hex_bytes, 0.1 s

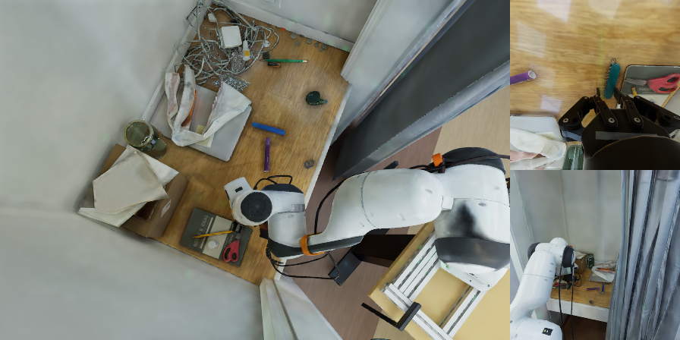R -50 1077 76, -16 99 5, -31 0 -95, 38. Camera 1102, 0 98 20, 100 0 0

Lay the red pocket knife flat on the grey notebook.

800800800800800800949
